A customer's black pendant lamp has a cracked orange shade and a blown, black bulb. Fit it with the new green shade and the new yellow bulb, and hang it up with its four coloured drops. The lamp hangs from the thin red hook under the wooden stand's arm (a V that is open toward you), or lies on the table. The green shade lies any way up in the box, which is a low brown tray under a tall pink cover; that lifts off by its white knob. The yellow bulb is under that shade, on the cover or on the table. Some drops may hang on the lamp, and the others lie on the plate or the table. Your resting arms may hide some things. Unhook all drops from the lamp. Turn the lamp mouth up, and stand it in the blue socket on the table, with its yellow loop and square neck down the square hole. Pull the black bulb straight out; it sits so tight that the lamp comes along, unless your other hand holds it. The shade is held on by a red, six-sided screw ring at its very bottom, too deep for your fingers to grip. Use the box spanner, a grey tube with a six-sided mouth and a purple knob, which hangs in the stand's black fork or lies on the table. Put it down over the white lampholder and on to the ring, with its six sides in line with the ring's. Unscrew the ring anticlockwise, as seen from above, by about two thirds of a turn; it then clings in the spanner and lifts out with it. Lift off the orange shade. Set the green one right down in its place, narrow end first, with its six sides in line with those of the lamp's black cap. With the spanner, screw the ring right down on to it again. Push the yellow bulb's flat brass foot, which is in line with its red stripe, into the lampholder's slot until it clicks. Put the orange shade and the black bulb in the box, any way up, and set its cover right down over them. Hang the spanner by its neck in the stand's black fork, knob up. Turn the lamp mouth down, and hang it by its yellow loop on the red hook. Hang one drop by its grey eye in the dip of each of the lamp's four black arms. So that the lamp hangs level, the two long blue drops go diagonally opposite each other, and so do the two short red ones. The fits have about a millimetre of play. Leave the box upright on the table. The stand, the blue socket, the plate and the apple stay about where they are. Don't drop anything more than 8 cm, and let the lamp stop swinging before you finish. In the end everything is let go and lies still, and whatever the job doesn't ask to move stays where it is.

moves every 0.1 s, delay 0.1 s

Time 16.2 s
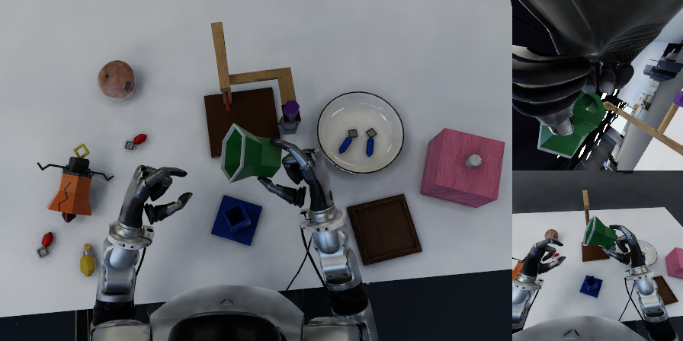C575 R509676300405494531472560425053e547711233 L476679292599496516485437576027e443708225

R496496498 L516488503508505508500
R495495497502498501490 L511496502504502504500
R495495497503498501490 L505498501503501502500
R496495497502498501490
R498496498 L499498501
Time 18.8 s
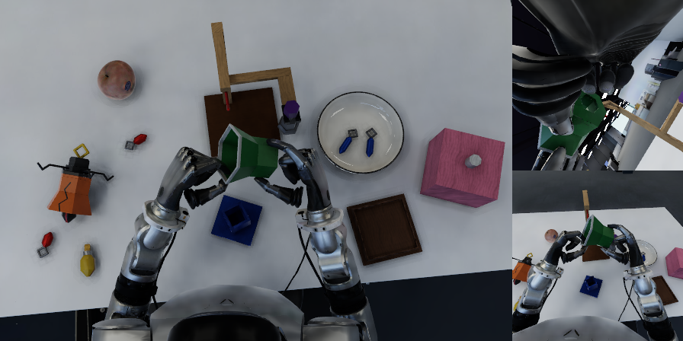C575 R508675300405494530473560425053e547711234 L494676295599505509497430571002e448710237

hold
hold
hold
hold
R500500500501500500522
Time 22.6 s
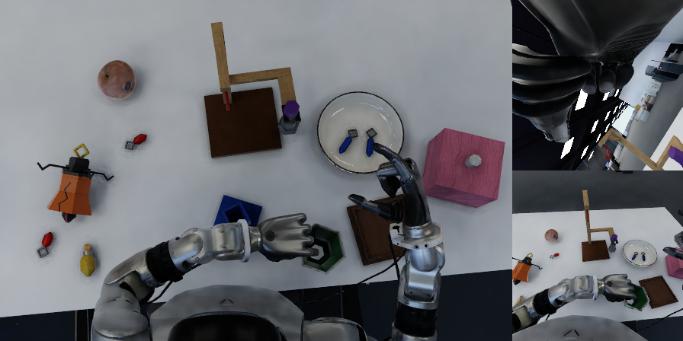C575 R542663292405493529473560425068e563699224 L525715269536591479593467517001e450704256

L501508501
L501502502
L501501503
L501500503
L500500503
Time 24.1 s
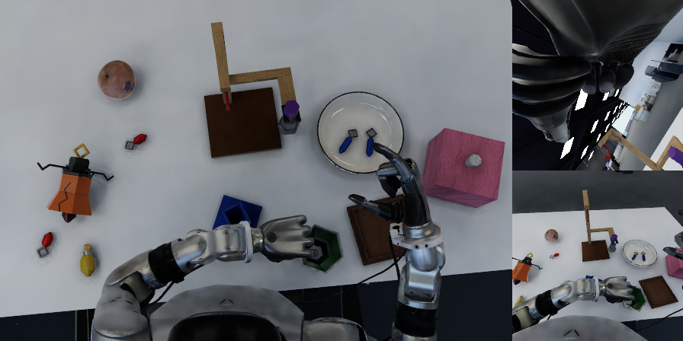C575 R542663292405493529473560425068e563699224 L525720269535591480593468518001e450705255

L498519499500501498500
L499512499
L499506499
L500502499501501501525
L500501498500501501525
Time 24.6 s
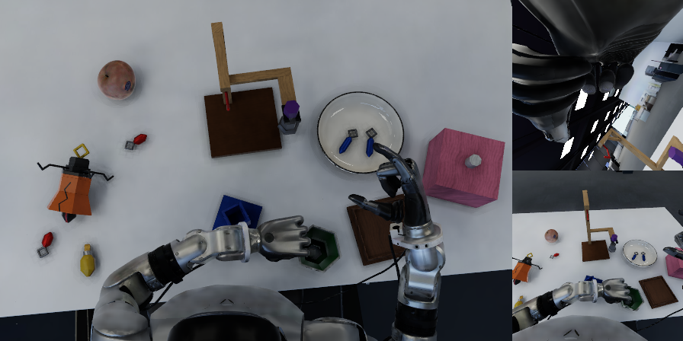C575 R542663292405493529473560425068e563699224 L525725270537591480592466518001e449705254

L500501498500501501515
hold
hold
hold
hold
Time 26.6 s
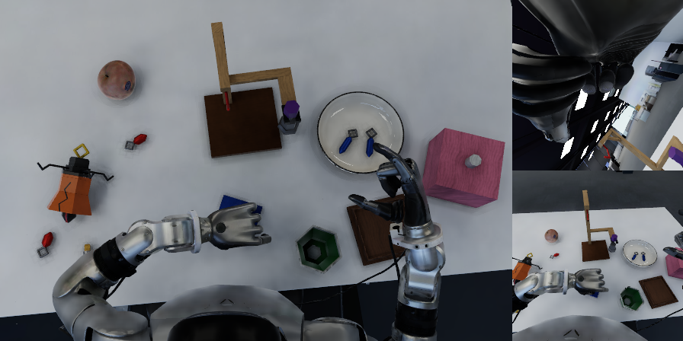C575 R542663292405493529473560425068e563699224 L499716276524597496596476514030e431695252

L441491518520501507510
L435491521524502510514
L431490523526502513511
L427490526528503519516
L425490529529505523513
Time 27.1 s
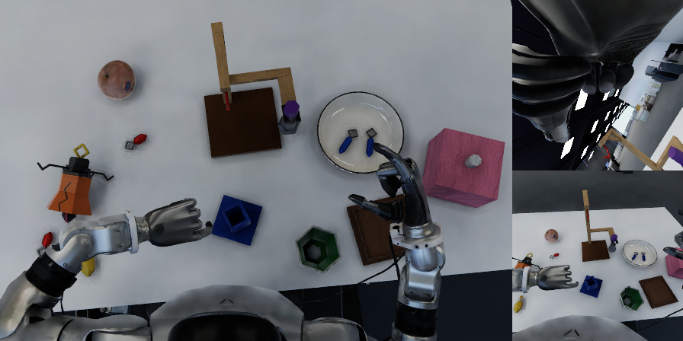C575 R542663292405493529473560425068e563699224 L471714283510596525599489506050e417680241

L424493530528507527516
L423497530526508530512
L432501527521507527507
L441503524517506523500
L452505519512505517500e499482502
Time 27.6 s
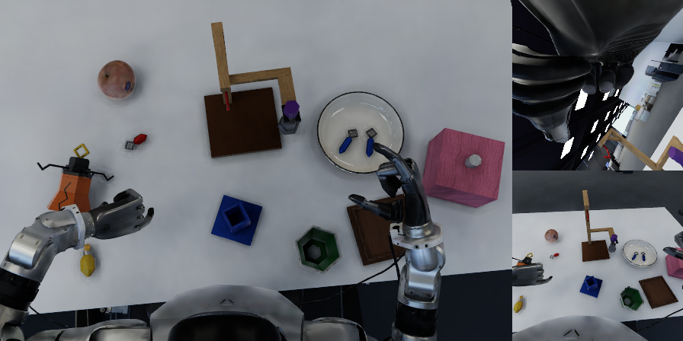C575 R542663292405493529473560425068e563699224 L442714291482581556597524495068e414669234

L458507514509503514500e500475507
L463508511506502511500
L465511509505502509500
L465512507503501508500
L464513504502500508500
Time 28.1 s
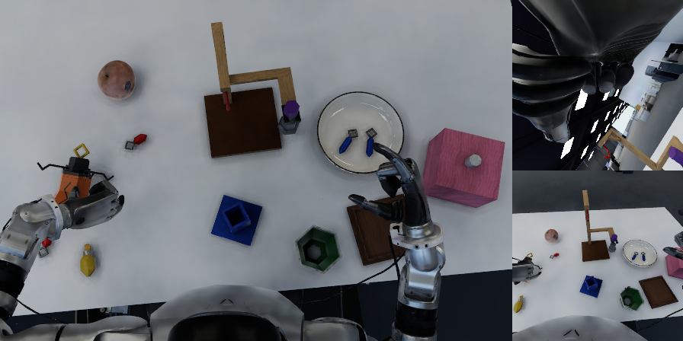C575 R542663292405493529473560425068e563699224 L428716298475569568591540493068e414663238

L467514500500499507500
L469510501501499506500
L477507499500499505500
L484502499500498504500
L488498500500498503500
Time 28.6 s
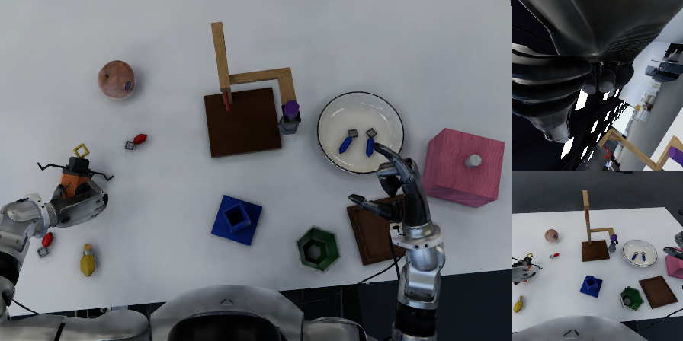C575 R542663292405493529473560425068e563699224 L420721299473567569589545492068e414662242

L489497501501498503500
L489496502502498503500
L490496502502498503500
L493497501
L495497501
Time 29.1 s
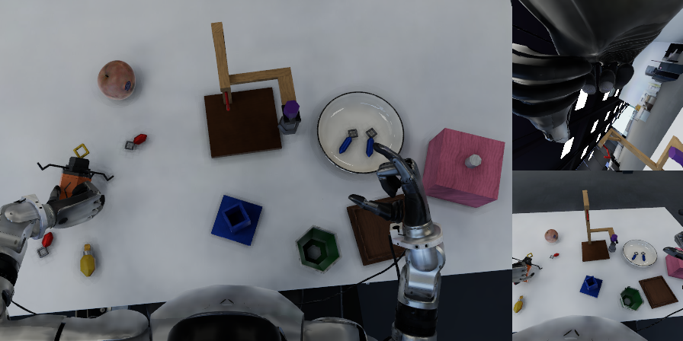C575 R542663292405493529473560425069e563699224 L418721299471566569588546493068e414662242

L497498501
L498499501
hold
hold
hold
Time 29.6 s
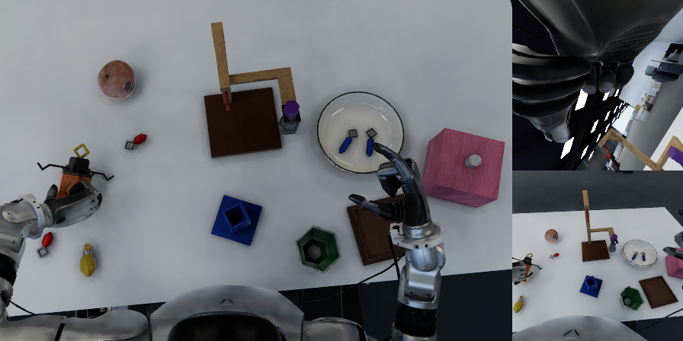C575 R542663292405493529473560425069e563699224 L417721299469566569588547494068e414662242

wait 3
L500501501
hold
L497505506
L496509512
L494512513
L492513510
L493509504
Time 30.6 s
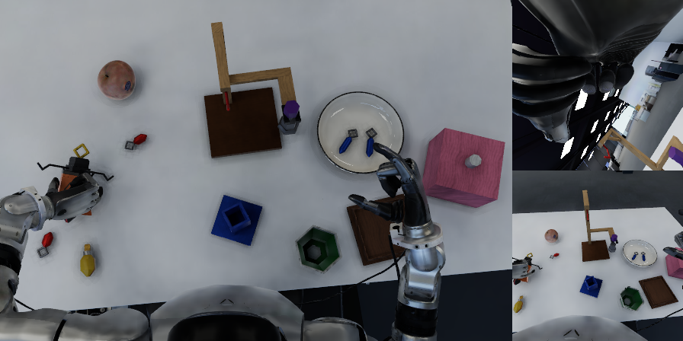C575 R542663292405493529473560425069e563699224 L416723303470565570588547494068e415665245

L496504501
L498501499499500501473
L500501500499500501473
L500501500500500501489
L500501500500500501493
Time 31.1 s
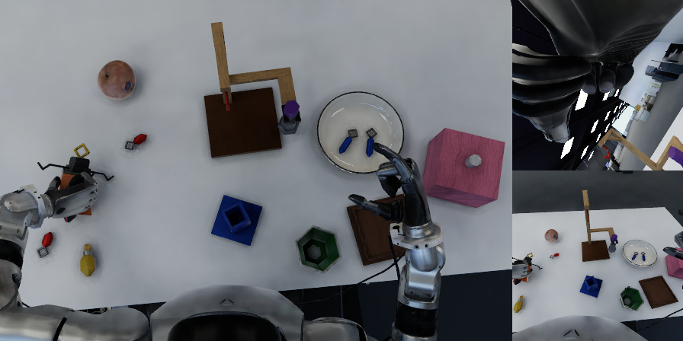C575 R542663292405493529473560425069e563699224 L415725304469565569587548493053e415666247

L500500500500500500494
L501500500499500500494
L501491500500500500504
L500483499
L500475501
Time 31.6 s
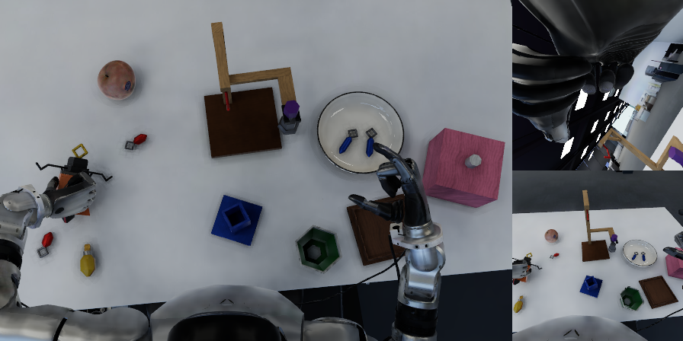C575 R542663292405493529473560425069e563699224 L414724304468566568587549494053e415665247

L502471504e501480498
L507469503500497495500e501478497
L512473496496493491500
L534483488490485482500
L554484488488479475500
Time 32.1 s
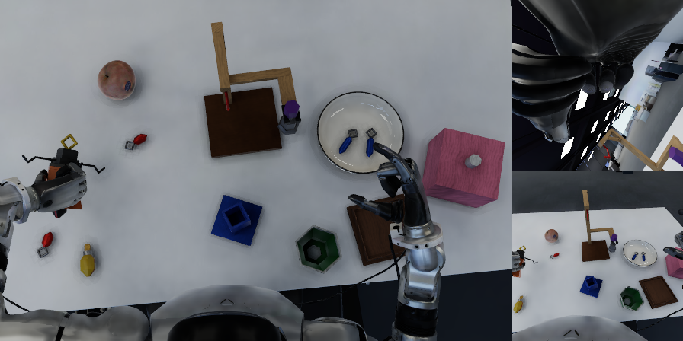C575 R542663292405493529473560425069e563699224 L415711304467568565589545499053e415656245

L571486486483475469500
L575488484478474467500
L574489483474475467500
L571489484471476468500
L570488485467477468500
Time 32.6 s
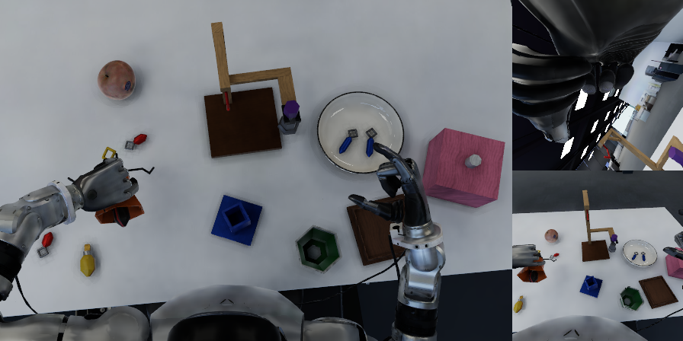C575 R542663292405493529473560425069e563699224 L442706299481593531595509530053e416653244

L569486485464477468500
L569484484459479468500
L569484484455480467500
L566486484453485468500e510525528
L562488485454489469500e513530528
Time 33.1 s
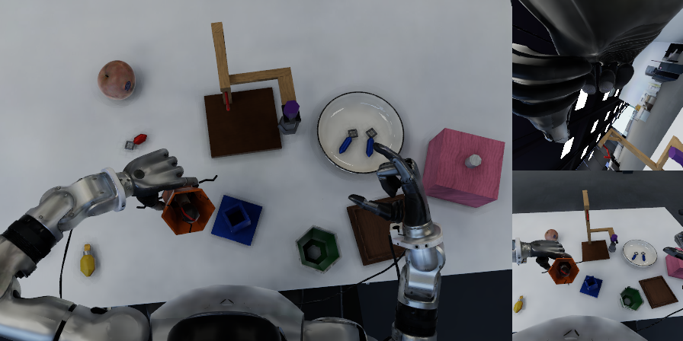C575 R542663292405493529473560425069e563699224 L472702293526593473580495560053e418659254

L551491491462493472500
L540494498470495477500
L524503500480497483500
L514508500486499488500
L505504502494500493500
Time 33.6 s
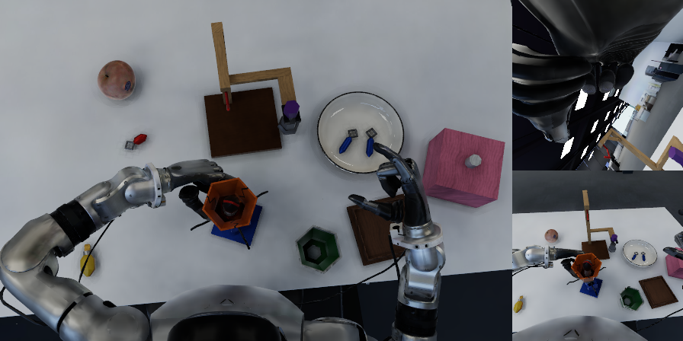C575 R542663292405493529473560425069e563699224 L490704289556555438573502568053e423671263

L504498502499501495500
L503495501501501497500
L504494499501501497500
L504494499
L504494499
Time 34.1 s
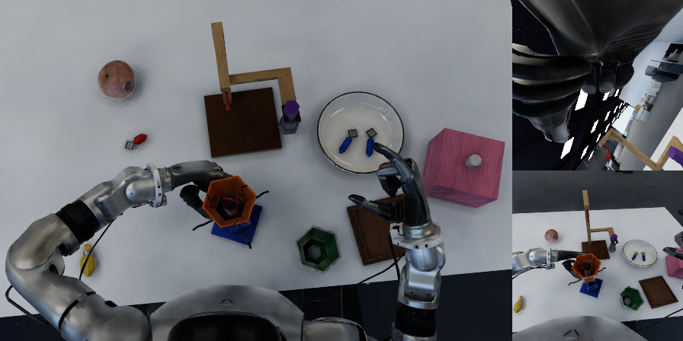C575 R542663292405493529473560425069e563699224 L490705289558551436573503569053e424673263

L504495499
L504495499
L502497500
L501498500
hold
hold
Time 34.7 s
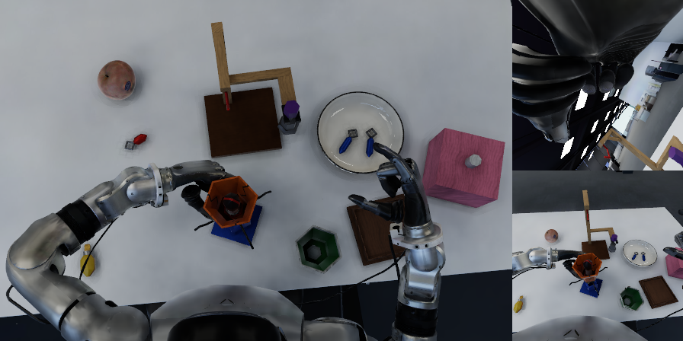C575 R542663292405493529473560425069e563699224 L491704289559550436573500568053e425674264

hold
L502504501
L503509501
L501516501
L498521501
L497522501
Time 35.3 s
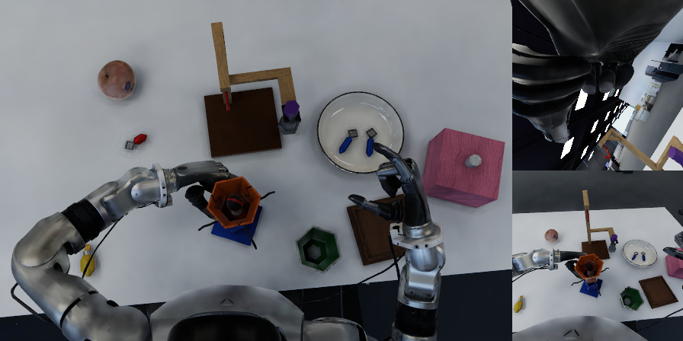C575 R542663292405493529473560425069e563699224 L493706289559549436574499568053e426676264

L497520501
L496517501
L496515501
L497513500
L499512499
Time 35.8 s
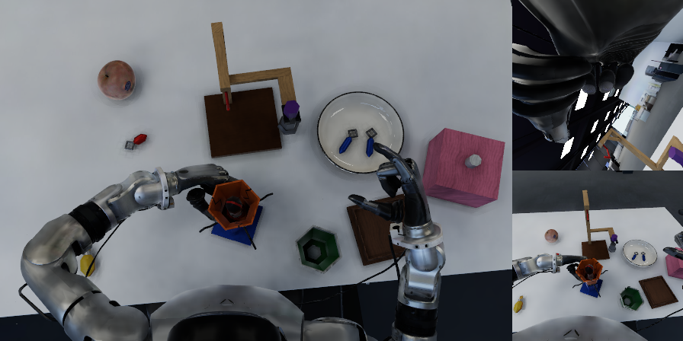C575 R542663292405493529473560425069e563699224 L492713290559550436573499568053e427679264

L499512499
L499512500
L498513501
L497513501
L497509499
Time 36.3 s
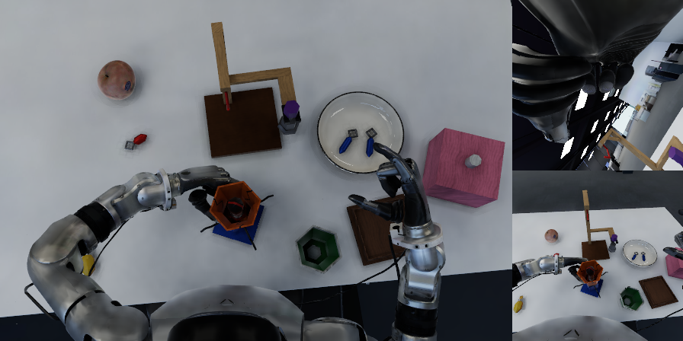C575 R542663292405493529473560425069e563699224 L493716290559550436574499568053e429681265

L497507498
L498505498
L498504498
L498504498
L498504498
L498504498
L498503499
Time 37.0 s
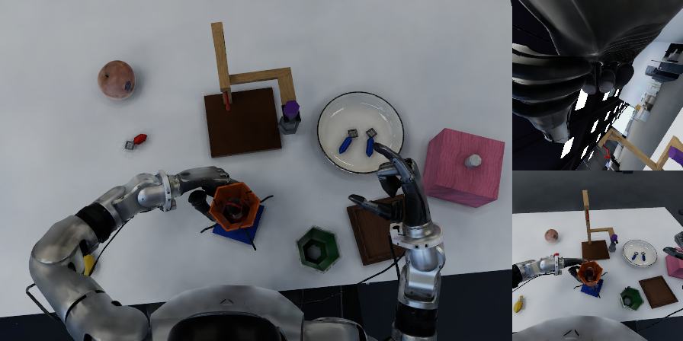C575 R542663292405493529473560425069e563699225 L492717290559550437573499568052e429682265

L499502499
L499502499
L499502499
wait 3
R489507500501497495500
R479515501501494490500
R463527500503485474492
R453534500504478462492
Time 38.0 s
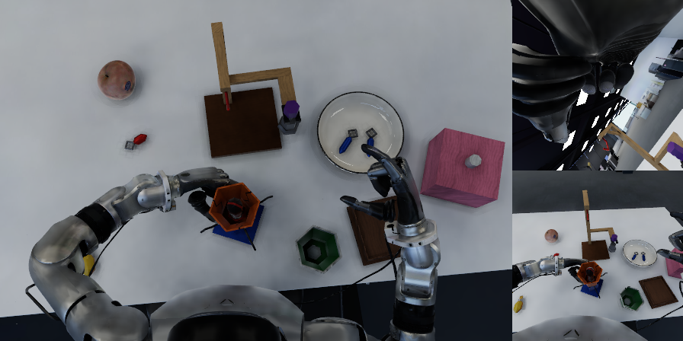C575 R538666292403501524482564425069e563699227 L492718290559550437573500568052e429682264

R451536499505474453488
R454536497506474450491
R458535496507476448489
R460534496508477447492
R459535496509481446491
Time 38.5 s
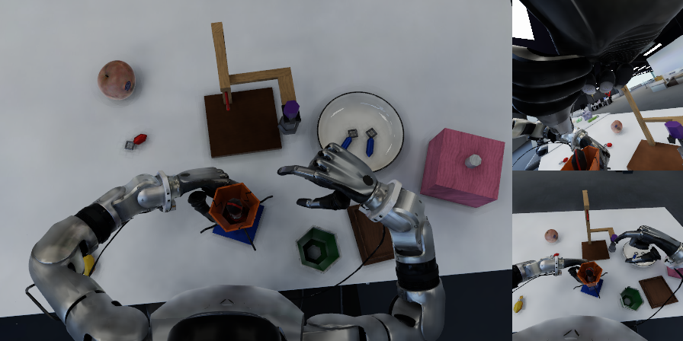C575 R517678291426567494557559443049e567692244 L492718289559550437573500568052e429682264

R459536495510483447494
R462536496509488454500
R465534497507491461500
R472529498504495473500
R479522499503498481500
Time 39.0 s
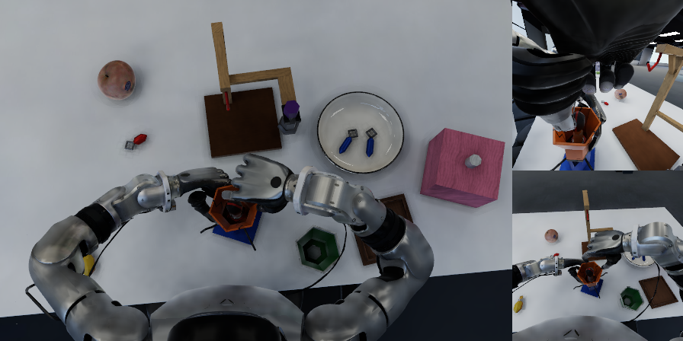C575 R499690288487599499594512469042e562683265 L492718289559550437573500568052e429682264

R490513501502500490500
R495505502502501496500
R499500503
R499498502
R499498502
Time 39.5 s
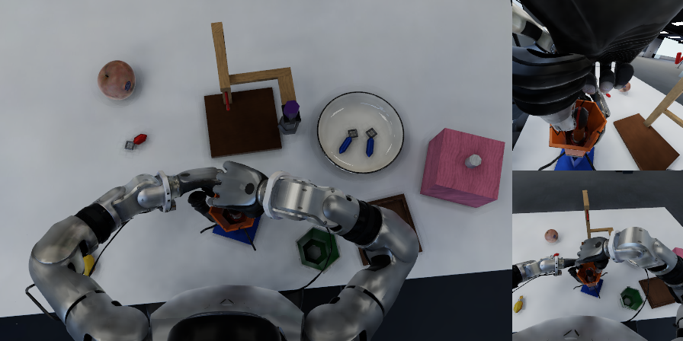C575 R495695288500600500596500471042e557683270 L492718289559550437573500568052e429682264

R499498502
R499498502
R499498502
R499499502
hold
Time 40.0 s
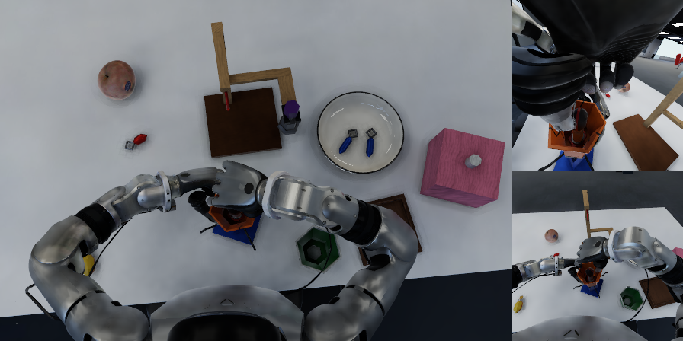C575 R495695288500600501596500470042e556683270 L492718289559550437573500568052e429682264

hold
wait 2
R500508500500500499500
R500517501501500498500
R500521500
R499519500
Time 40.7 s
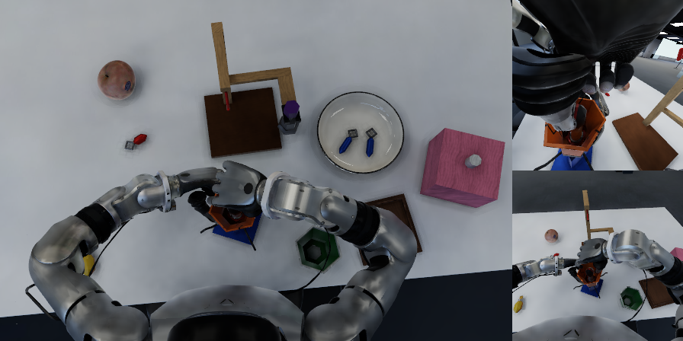C575 R495698288501600502595500470042e556684269 L492718289559550437573500568052e429682264

R499512499
R500506499
R500502499500500500474
R500502499499500500474
R500502499499500500493
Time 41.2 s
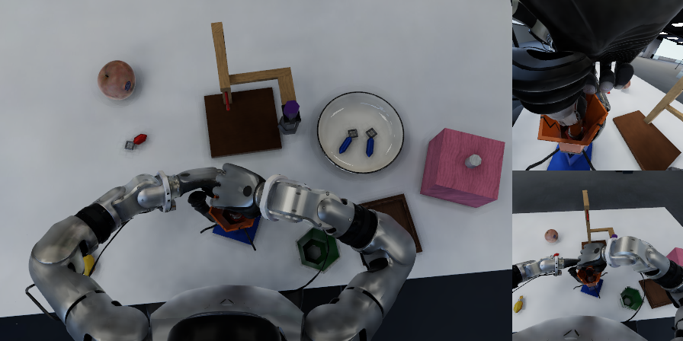C575 R495701289502600503595499470025e556686268 L492718289559550437573500568052e429682264

R500502499499500500493
R500502499499500500493
R500502499
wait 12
R500495499
R500488498
R500482499
R499477499
R499478499
R500478499
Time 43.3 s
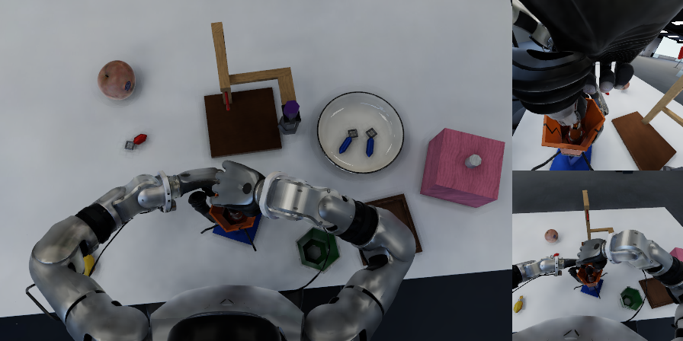C575 R495697289503600502595498469024e556684270 L492718289559550436573500568052e429682264

R499478499
R498477499
R501475499500502505490
R503472500499504509490
R520477502498509516490
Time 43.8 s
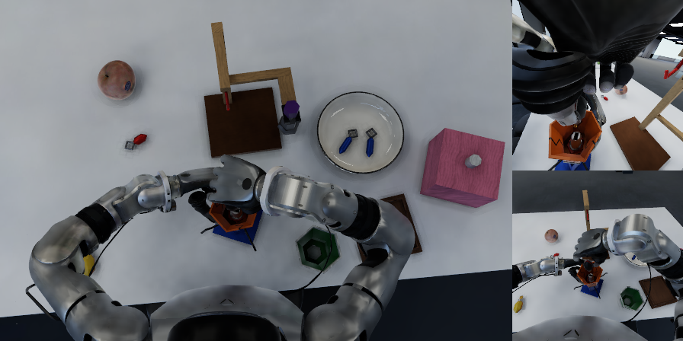C575 R495688288499600502595501468024e556681271 L492718289559550436573500568052e429682264

R534482503497513522490
R546491504498516525490
R548493504502515525490
R553498505504517522490
R554499506505520521490
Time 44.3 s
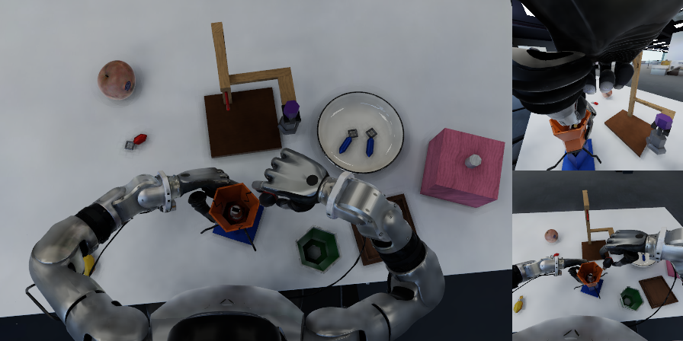C575 R512688290468595496580524445024e566688252 L492718289559550436573500568052e429682264

R560504506507526521490
R566508505508532521490
R571515503510540520490
R572519501510544519490
R571524496510548517490
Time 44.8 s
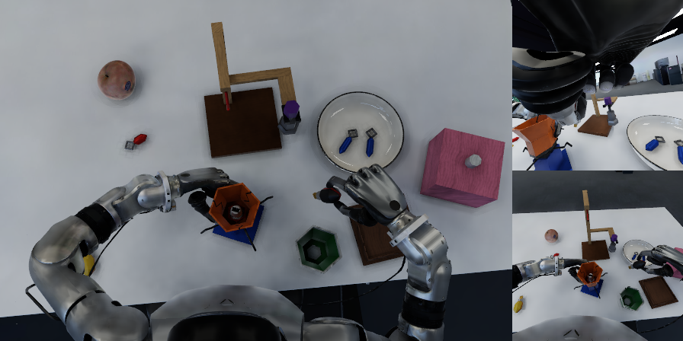C575 R540696292442578522532547418024e563699227 L492718289559550436573500568052e429682264

R569527493509550515490
R566532487507549511490
R565535483505548507490
R554537481502539502490
R544538482501532499490
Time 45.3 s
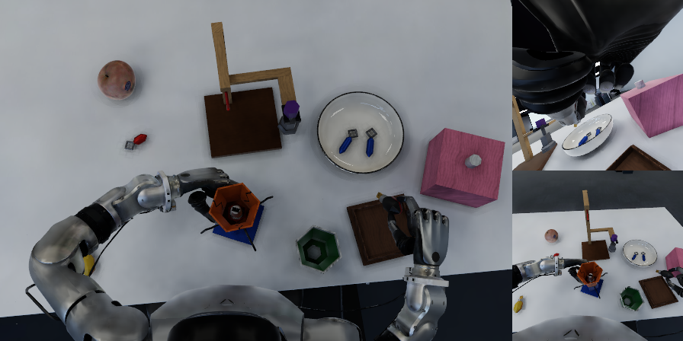C575 R569711288462561569457555428024e545708215 L492718289559550436573500568052e429682264

R526533488500520498490
R512528493500512498490
R503514498500505498490
R499505500
R498498501
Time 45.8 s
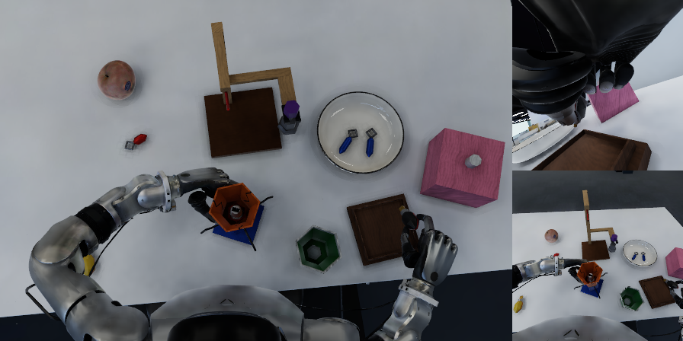C575 R579724284483562577440555442024e539711216 L492718289559550436573500568052e429682264

R498497500
R498497501
R498497501
R498497501
R499498500
R500498500
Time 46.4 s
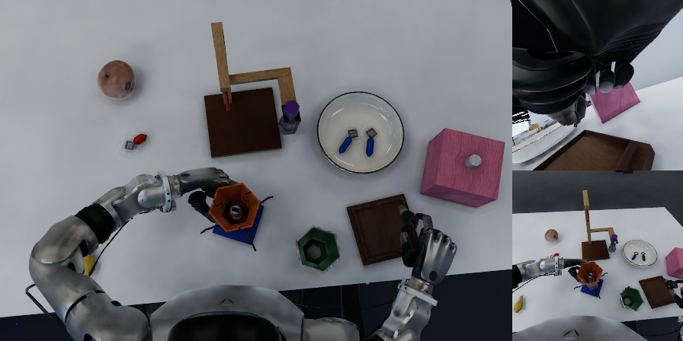C575 R578724284483561577441556442024e539711216 L492718289559550436573500568052e429682264

hold
hold
hold
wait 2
R500507500500501500490
R500515499500502501490
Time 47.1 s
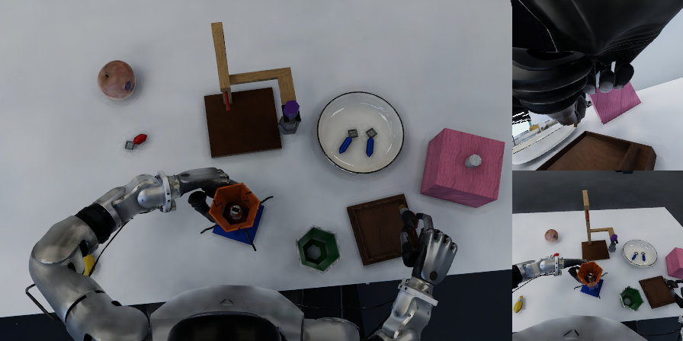C575 R578723284483561577441556443024e539711216 L492718289559550436573500568052e429682264

R500520499500503502490
R499521499500503502490
R499514500
R498508500
R498503501500500501518
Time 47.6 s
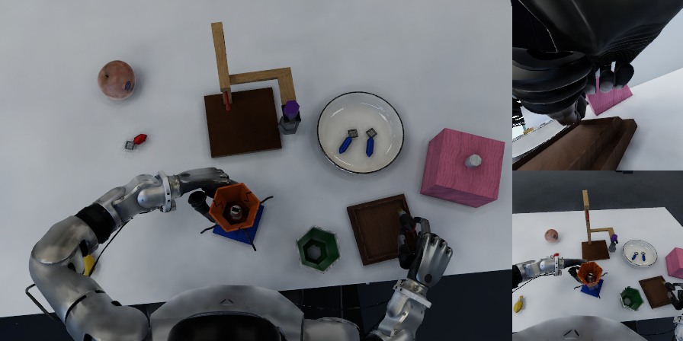C575 R579729283485560578438556445024e539711217 L492718289559550436573500568052e429682264

R498502501500500501518
R498502501500500501510
R498503500
R499502500
hold
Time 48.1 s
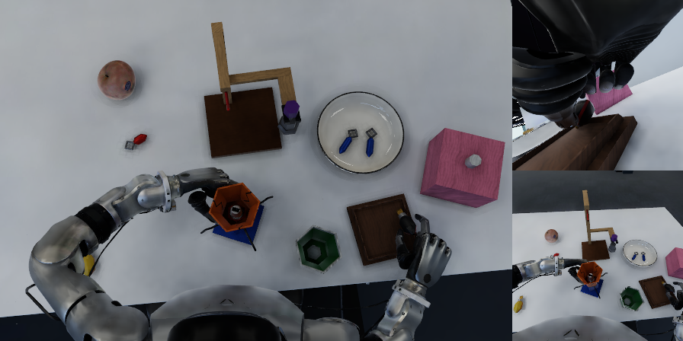C575 R579730283485560578437555445035e538711217 L492718289559550436573500568052e429682264

hold
hold
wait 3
R501495493
R503490486
R504484482500499500500
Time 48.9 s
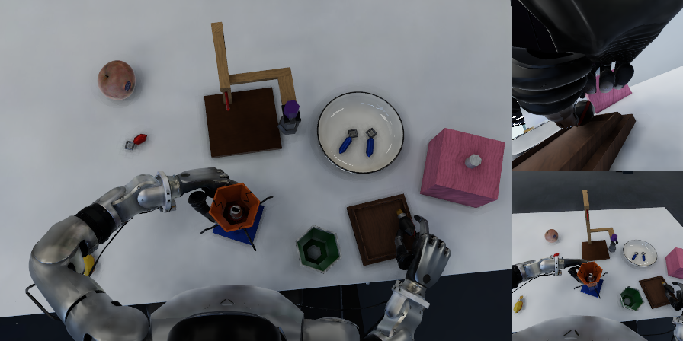C575 R578730282484561578437555445035e538711216 L492718289559550436573500568052e429682264

R504482482501498501500
R498479491501494502500
R492477499500491504500
R482475513499484505500
R476475523497479507500
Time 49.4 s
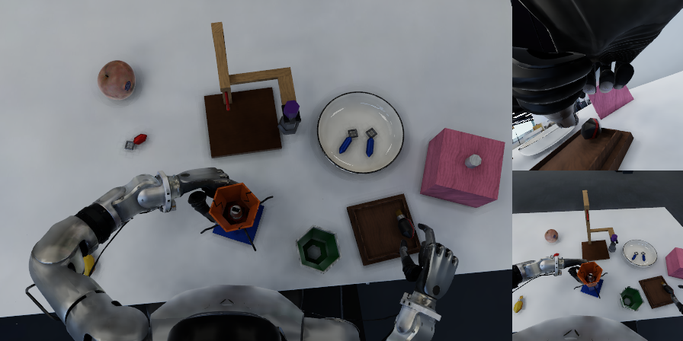C575 R577723278476561575440552439035e540708212 L492718289559550436573500568052e429682264

R470475535495471507500
R466476542493467508500
R462477549488464507500
R461481551484465506500
R459485553481470504505
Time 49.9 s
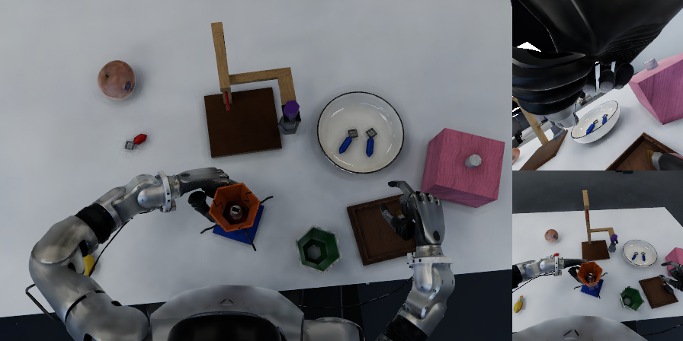C575 R562711297441565548474540412035e554705223 L492718289559550436573500568052e429682264

R458489552478476503505
R456494552478482502500
R455496551478485501500
R459501545482490499500
R465503539485493498500
